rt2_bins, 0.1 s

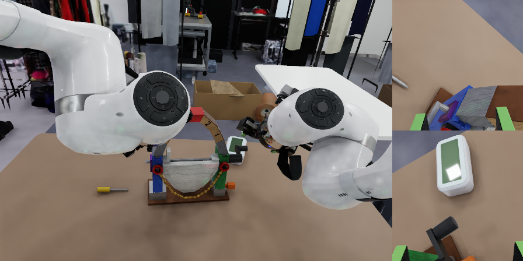R 534 -184 204, 77 2 -64, -28 -89 -36, 87. L 461 112 246, 76 18 -62, 55 -68 48, 60. Camera -115 16 593, 87 -3 -49, -1 -100 6

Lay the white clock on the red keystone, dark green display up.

0 134 125 130 129 134 125 1 129 129 133 122 132 127 80
